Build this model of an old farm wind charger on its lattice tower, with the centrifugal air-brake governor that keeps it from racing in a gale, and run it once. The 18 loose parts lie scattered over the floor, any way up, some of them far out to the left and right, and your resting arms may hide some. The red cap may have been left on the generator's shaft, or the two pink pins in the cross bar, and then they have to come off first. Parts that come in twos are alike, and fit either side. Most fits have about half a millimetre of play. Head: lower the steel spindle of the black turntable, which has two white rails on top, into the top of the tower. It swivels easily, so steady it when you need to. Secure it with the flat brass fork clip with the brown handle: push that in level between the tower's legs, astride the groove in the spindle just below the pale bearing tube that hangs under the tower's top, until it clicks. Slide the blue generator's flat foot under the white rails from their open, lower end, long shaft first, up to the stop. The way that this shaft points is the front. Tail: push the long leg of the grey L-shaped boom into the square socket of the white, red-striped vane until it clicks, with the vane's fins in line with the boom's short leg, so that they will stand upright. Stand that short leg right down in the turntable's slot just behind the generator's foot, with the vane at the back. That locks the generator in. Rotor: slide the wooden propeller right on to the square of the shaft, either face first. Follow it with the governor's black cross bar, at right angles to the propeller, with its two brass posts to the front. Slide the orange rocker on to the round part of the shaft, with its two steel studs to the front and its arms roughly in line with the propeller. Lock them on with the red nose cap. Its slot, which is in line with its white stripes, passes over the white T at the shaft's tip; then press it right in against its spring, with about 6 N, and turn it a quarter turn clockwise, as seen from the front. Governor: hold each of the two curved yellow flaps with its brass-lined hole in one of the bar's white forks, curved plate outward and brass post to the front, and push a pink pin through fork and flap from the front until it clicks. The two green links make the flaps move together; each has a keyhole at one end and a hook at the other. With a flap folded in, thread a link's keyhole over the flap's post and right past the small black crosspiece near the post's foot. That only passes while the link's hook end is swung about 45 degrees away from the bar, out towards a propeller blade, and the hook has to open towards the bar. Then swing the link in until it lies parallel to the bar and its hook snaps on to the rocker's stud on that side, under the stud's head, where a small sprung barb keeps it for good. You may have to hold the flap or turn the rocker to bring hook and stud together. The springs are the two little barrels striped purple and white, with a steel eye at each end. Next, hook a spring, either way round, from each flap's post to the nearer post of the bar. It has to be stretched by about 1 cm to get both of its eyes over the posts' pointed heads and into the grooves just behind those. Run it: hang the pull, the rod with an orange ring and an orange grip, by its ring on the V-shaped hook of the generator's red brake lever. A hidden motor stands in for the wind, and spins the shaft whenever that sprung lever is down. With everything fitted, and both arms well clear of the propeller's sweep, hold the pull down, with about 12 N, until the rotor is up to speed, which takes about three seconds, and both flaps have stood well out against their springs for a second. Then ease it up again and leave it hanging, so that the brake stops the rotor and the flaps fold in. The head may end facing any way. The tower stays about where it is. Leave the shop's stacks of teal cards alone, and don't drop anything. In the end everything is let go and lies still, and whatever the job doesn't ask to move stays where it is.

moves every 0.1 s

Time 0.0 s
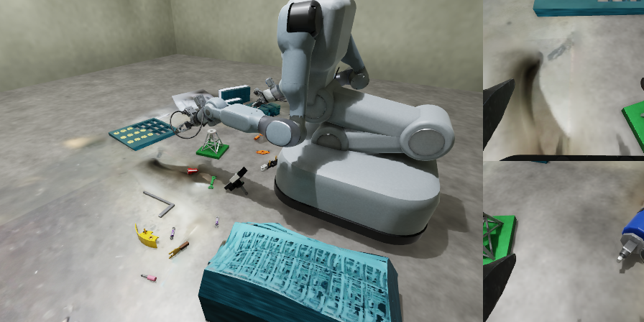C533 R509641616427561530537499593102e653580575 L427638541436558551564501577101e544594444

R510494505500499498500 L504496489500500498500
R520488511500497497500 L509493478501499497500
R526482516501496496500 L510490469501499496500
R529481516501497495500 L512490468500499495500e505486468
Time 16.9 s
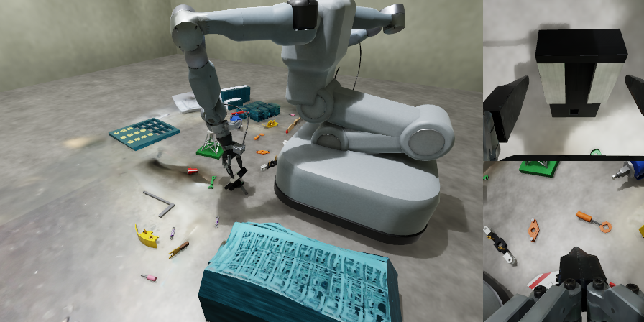C533 R575608628440577479496523597000e683517589 L499666483532593483453500412081e461516456

L503509497
L502508498e498502513
L502505499e497499515
L500504497
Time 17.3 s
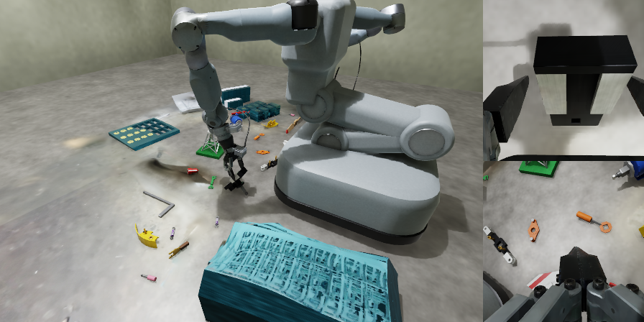C533 R575608628440577479496523597000e683517589 L500669483532593483453500412081e460517460

L499505498
L500505499
L501504499e499500511
L500502500500500500460e499498510
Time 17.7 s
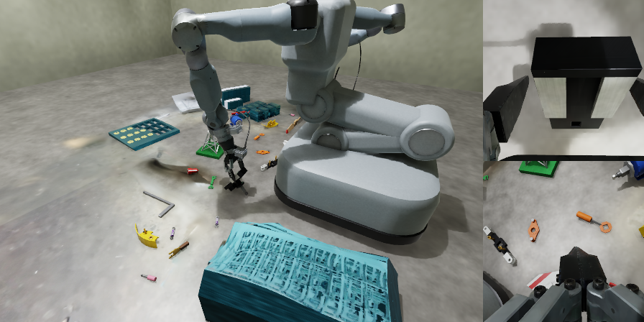C533 R575608628440577479496523597000e683517589 L501671482532593483453500412076e460518462

L498500498500500500460
L498500499500500500460
L499501500500500500460
L499500500500500500460
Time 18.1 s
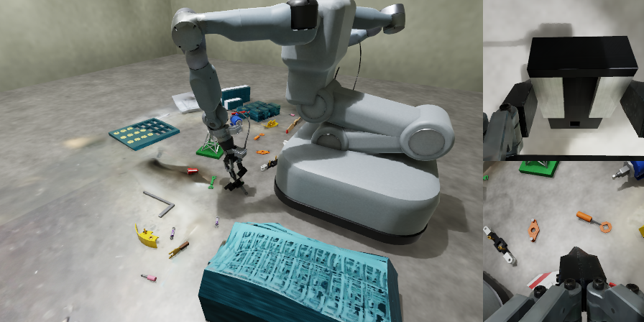C533 R575608628440577479496523597000e683517589 L500671482532593483453500412060e460517463

L499500500500500500460
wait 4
R489505496498500501500 L499488501
R479509493495500502500 L499476501
R472513490493500502500 L495477514500498504490
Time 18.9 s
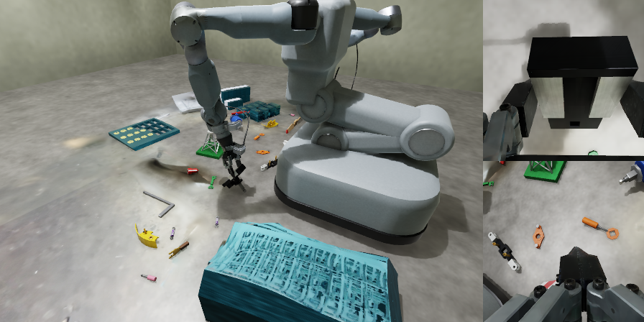C533 R571610626439575476496527596000e682519592 L499667482531594483453499412060e460514461

R470515491493501502500 L491484525500497509490
R470515490493500503500 L488488533501497510490
R470516490493500503500e483505533 L488490534501497510490
R470516491493501502500e480503535 L486492533501497511490e499493523
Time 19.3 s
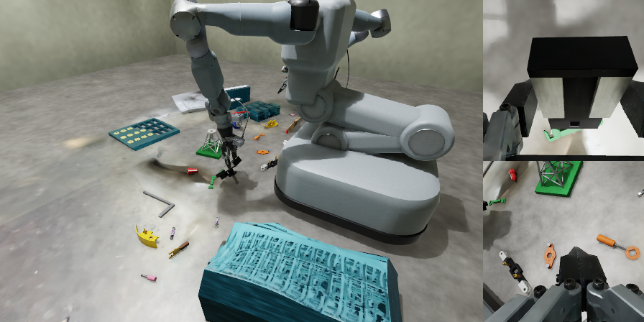C533 R556616622435569469495537593000e675523606 L492662494516597484460492409060e460510467

R472516490493500502500 L486493534501497511490e499494525
R471516490494500502500 L485493533501497511490
R470517491494500502500 L485493533501497511490
R470516490493500502500 L486493533500497510490
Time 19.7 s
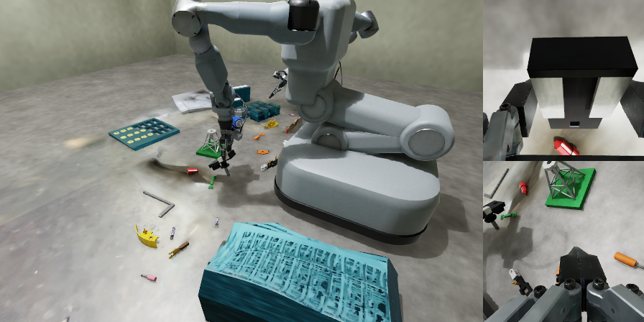C533 R543621617432563462493546589000e665525620 L484660507500599485467486407060e460509476

R472517492493500502500 L487494534500497510490
R472517491494500502500 L485494533501496511490
R472518492494500501500 L485494533501496511490
R471516491494500502500 L486493533501496510490
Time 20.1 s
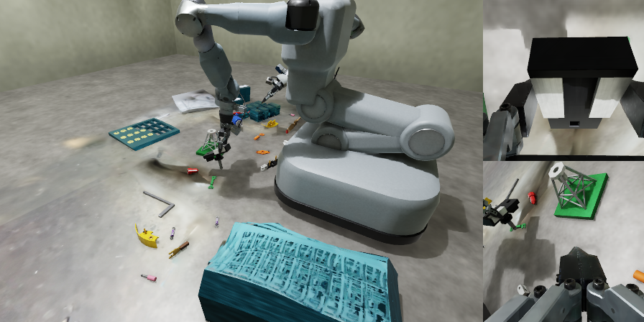C533 R531628613431557457492554584000e653529630 L477657520485598485475482405060e461510486

R467514492493501503500 L487492535501495510490
R465513492493501504500 L486491534501495509490
R477507498496501503500 L493494521501498505490
R478508497496501502500 L494492521502496504490
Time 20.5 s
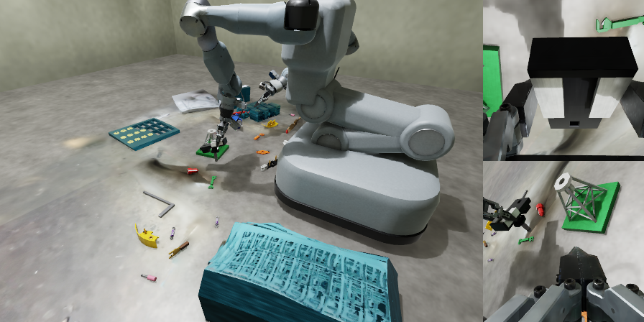C533 R520632610428551453490560579000e649548625 L473654531476596485483480403060e462511495

R473512493495500502500 L493488526502494504490
R468514489493500503500 L491484537503494505490
R480508496496501502500 L494489523502496504490
R480509497496501502500 L494488523503496503490
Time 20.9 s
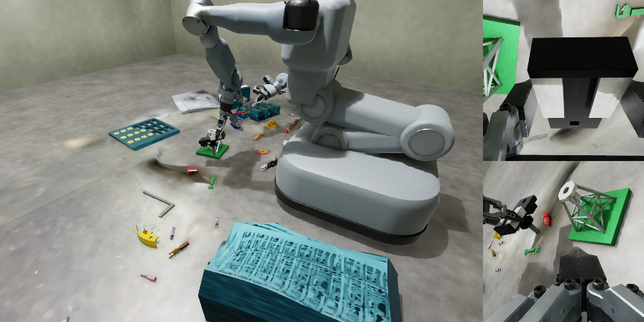C533 R511636607426545449488565575000e642561622 L471650541472595485491482402060e464511499

R474513494494501502500 L495484526503494502490e500502501
R468515490493501502500 L493480536505493503490e501502503
R480509495496500501500 L497488524504495501490
R480509495496500502500e478513500 L498489521502495501490
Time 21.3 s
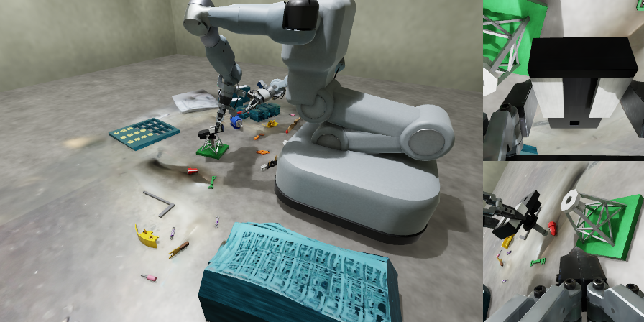C533 R501640604425539447487570570000e633570619 L469644551471595487500486401060e464511500

R474513494494501502500e471517497 L497484526502493501490
R468516489493500502500 L495480537505493502490
R480510495496500501500 L495486523504496502490e500503501
R486507498497501501500 L495486521503496502490e501504502
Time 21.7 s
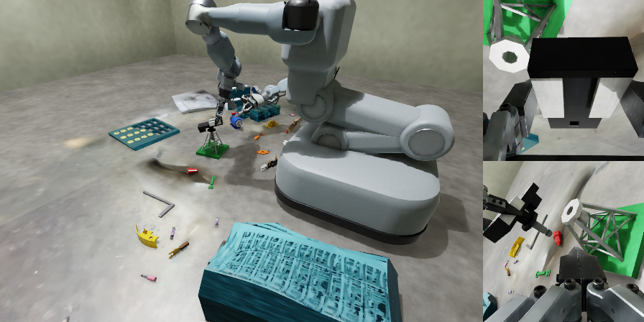C533 R492644601424533444485575565000e623576617 L467639561469595488508490401060e465511504

R486508497497501501500 L497485525503493501490
R482509493496500502500 L496480535505492502490
R489506497 L497486524503495502490
R496503500 L495487521503496502490
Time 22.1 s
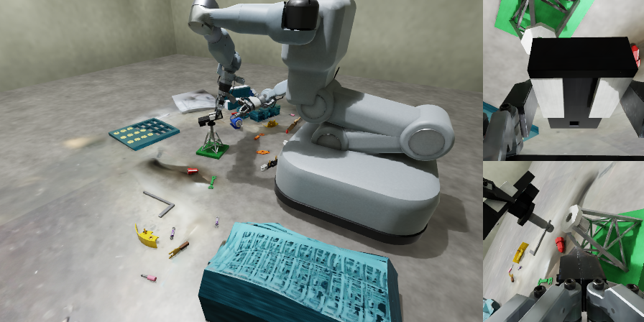C533 R487647600423529443484577562000e618580615 L466633570469594489517494402060e467511507

L496487522503495502490e503503507
L495485525503495502490e504503508
L498489521503496501490
L499492516502496500490
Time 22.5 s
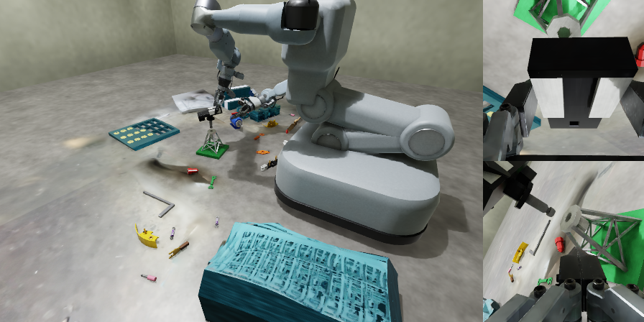C533 R487647600423529443484577562000e618580615 L465629577467594491522498403060e468512510

L499495509
Re499497504 L499501506
Re499497505 L500506503
L501507503501500501490
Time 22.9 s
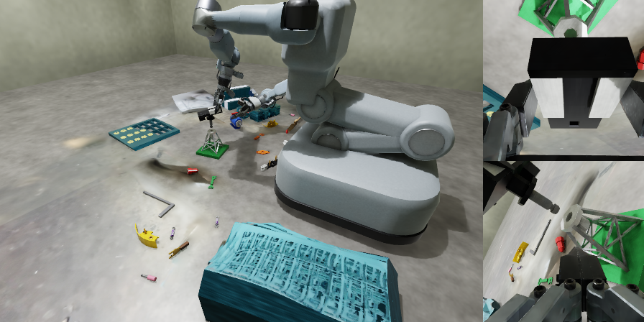C533 R487647599423529443483577562000e617579616 L465630580468594490525499403060e469513512

L500507503
L500507503
L500507503
L499505503
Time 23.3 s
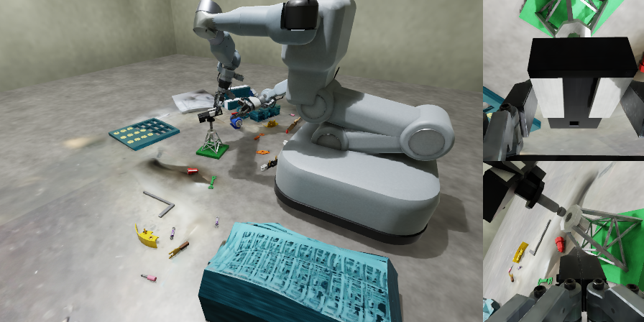C533 R487647599423529443484577562000e617579616 L465633580467594491525499403060e469515513

L499502502
hold
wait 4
L503499499501499500490
L505498497501499501490
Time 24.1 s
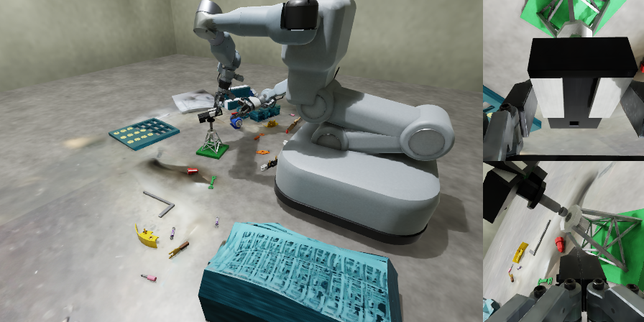C533 R487647599423529443484577562000e617579616 L465633580467594491525500403060e470516513

L504498497
hold
L497498500
L497501500
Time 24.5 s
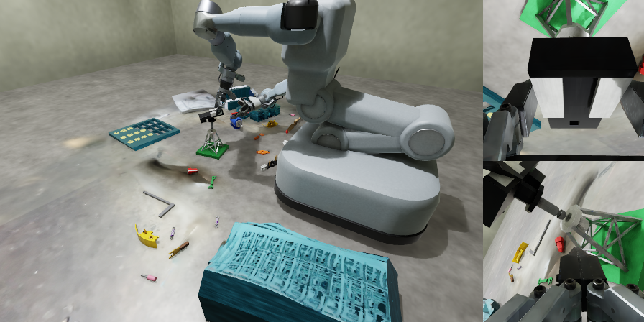C533 R487647599423529443484577562000e617579616 L466633580466594492525500403060e469516513

L498503499
L499504499
L500505499
L500505499
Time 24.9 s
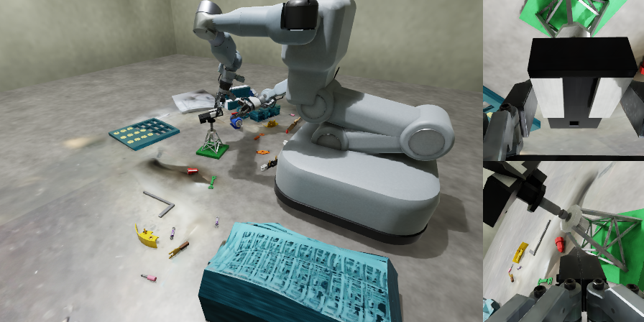C533 R487647599423529443484577562000e617579616 L465634580466594492526501403060e469516513

L500504500
L501504500
L501504500
L501505500
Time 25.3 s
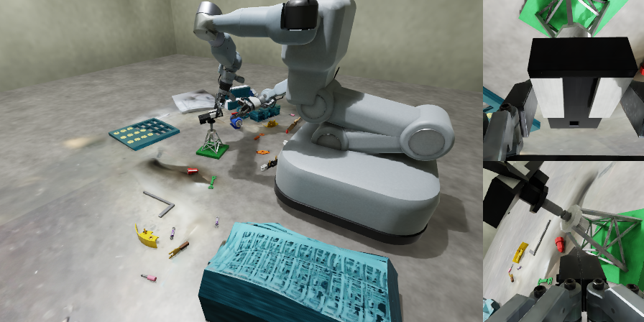C533 R487647599423529443484577562000e617579616 L465635580466594492526501403060e469517513

L501505500e500508498
L501506500e500509498
L503508499
L501509500
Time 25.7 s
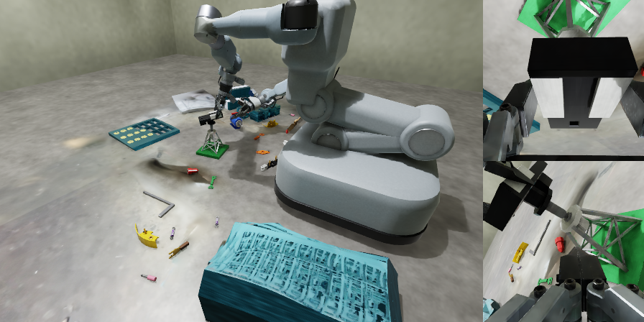C533 R487647599423529443484577562000e617579616 L465637580466594491526501403060e470520512

L501509500
L501509500
L501509501
L501509501
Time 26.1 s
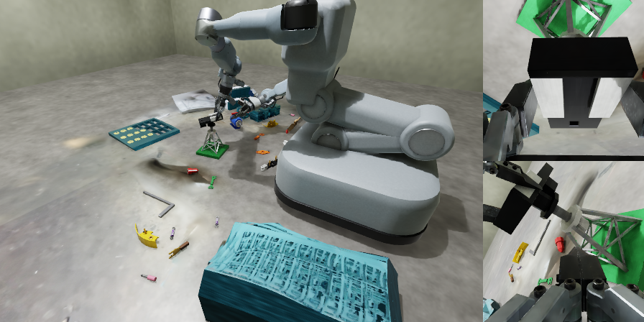C533 R487647599423529443484577562000e617579616 L465640580466594491526501403060e470522513

L501509500
L501509500
L501509501
L501509501
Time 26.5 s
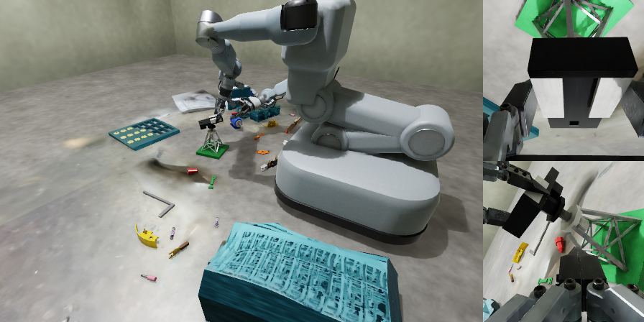C533 R487647599423529443484577562000e617579616 L465643580466594491526500403060e471524513

L501509501
L501509501
L501509501
L501508501
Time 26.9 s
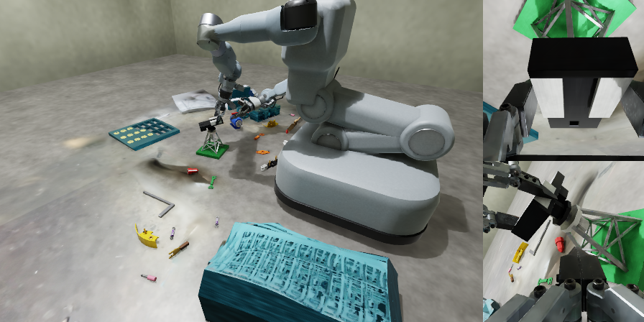C533 R487647599423529443484577562000e617579616 L465646580466594491526500403060e471526514

L502508501
L502509501
L502509501
L502506501
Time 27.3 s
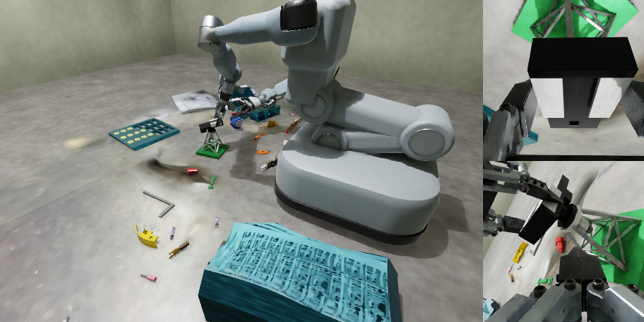C533 R487647599423529443484577562000e617579616 L465648580466594491526500403060e472528514

L502503501
L500500500
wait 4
L500500500500500500514
L500500500500500500514
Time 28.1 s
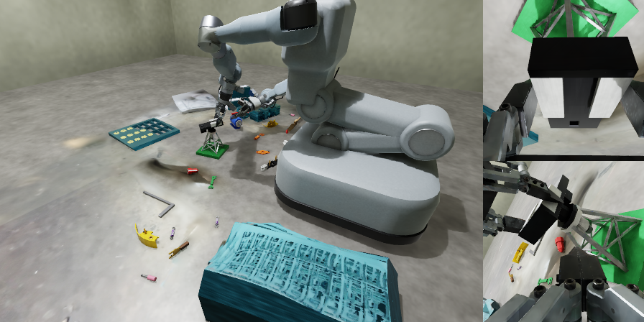C533 R487647599423529443484577562000e617579616 L465648580466594492526501403065e472528514

L500500500500500500512
L502501499
L502501499
L502501499
L501501499
L506489500
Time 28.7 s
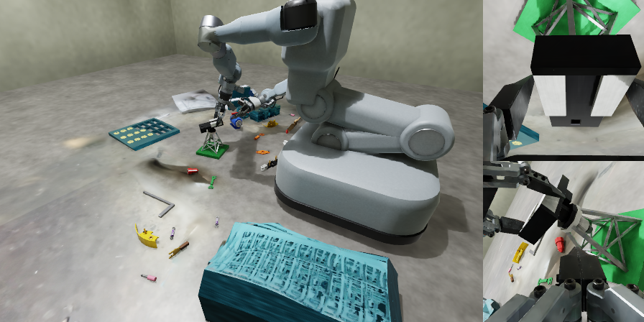C533 R487647599423529443484577562000e617579616 L465648580466594491526500403072e471526514

L510477501
L494467497500501501500
L477465489500501503500
L467473483501501503460
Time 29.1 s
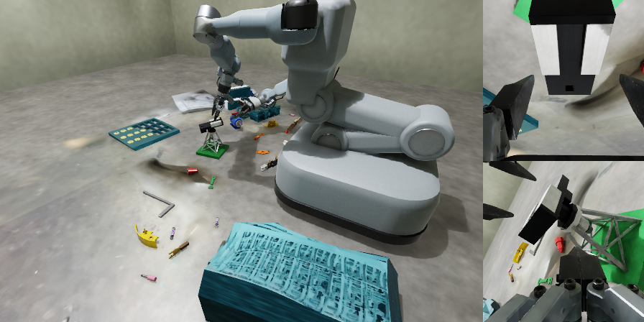C533 R487647599423529443484577562000e617579616 L461636578464593492525501403067e468519510

L470483483501502502460
L470488481500502502464
L481492489500501502483
L480491489500501502493
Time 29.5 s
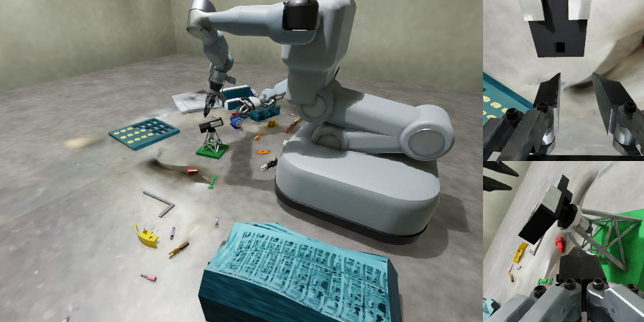C533 R487647599423529443484577562000e617579616 L452632572462592493523502403027e465514502

L476489485
L468486479500501503500
L480491487
L484492487
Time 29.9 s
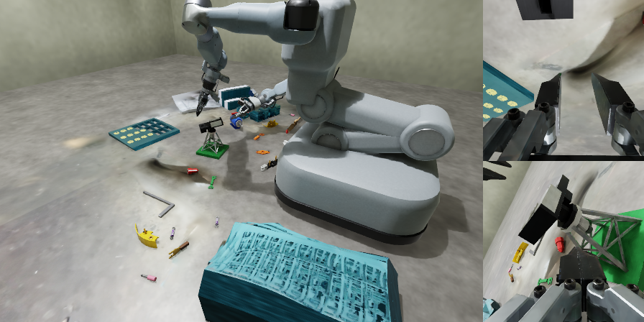C533 R487647599423529443484577562000e617579616 L443628565460591493522502402026e463510495

L478488483500502501500
L470484478500501503500
L482490486
L485491486500502501500
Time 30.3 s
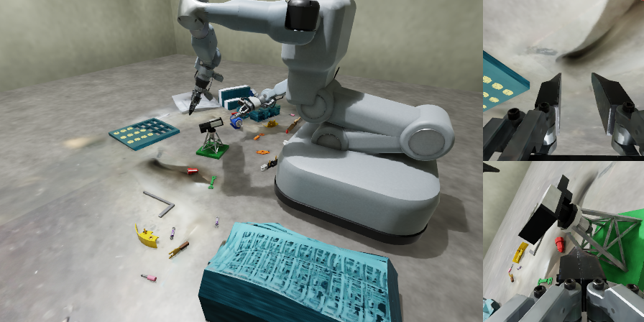C533 R487647599423529443484577562000e617579616 L434623559458591493521503402026e461506489

L481488480
L474484474500501502500
L484489485
L487490485
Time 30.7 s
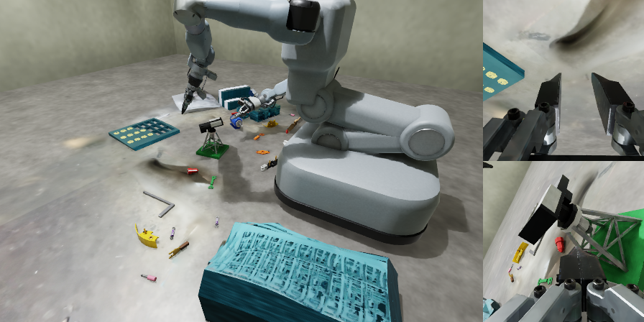C533 R487647599423529443484577562000e617579616 L427619551457590494519503402026e460502480

L483487479501502501500
L476483472
L487489482
L489489484500502501500
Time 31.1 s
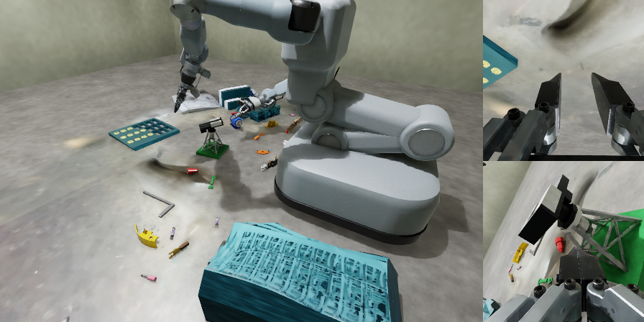C533 R487647599423529443484577562000e617579616 L420614543456590496517504402026e461498469

L487487478501503501500
L482483470
L489489481
L491489482501501502500
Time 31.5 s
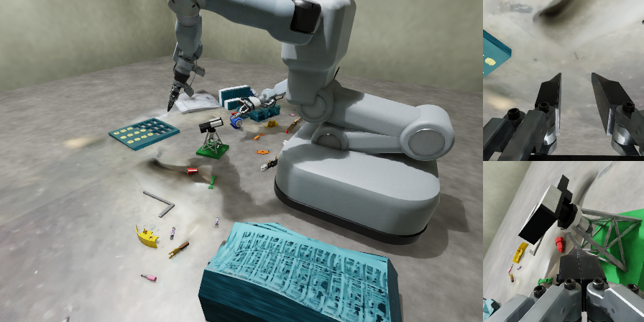C533 R487647599423529443484577562000e617579616 L414608534455589498516505401026e462494459

L491487475501502501500
L488484467501502501500
L492488481
L496490481e508491479
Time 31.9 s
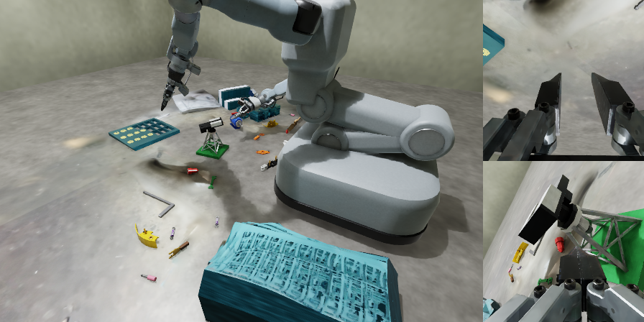C533 R487647599423529443484577562000e617579616 L411604524454589500513507401026e465492448

L496487475501502500500
L492483466502502501500
L496489479
L501491480502502500500
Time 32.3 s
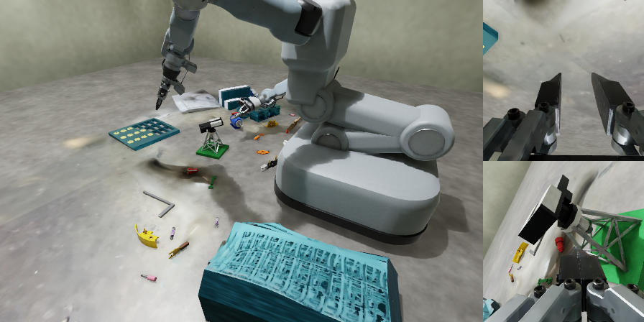C533 R487647599423529443484577562000e617579616 L409599514453588502512508401026e469490437

L502488474503503500500
L502486465503502500500
L502490480
L508491482503503500500
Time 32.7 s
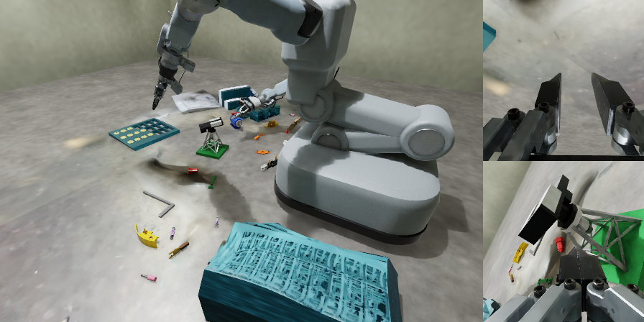C533 R487647599423529443484577562000e617579616 L410594503453588507507512401026e479493421

L513489476505505500500
L517489470506504500500
L511492484504502500500e526515472
L517493489505503500500
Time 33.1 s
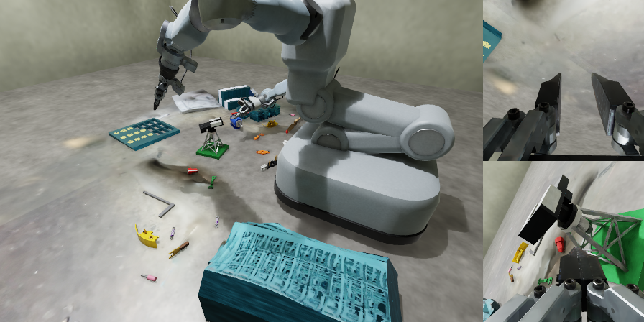C533 R487647599423529443484577562000e617579616 L414591494454588514503517402026e490499407

L525490487508506501500
L532492483510507501500
L520493493506504501500
L521491501507504502500
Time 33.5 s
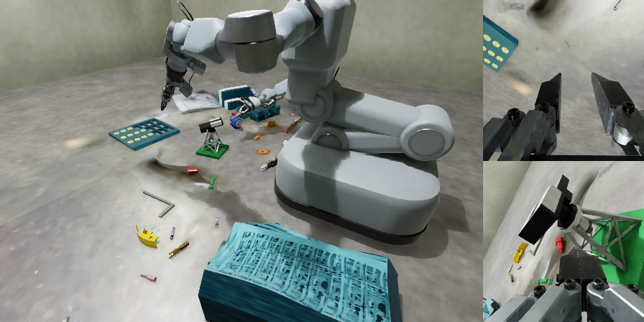C533 R487647599423529443484577562000e617579616 L425588488454585527494527404026e511522394

L529489504509507503500
L535492504511507502500
L521499493511501505500
L509508480510494506500
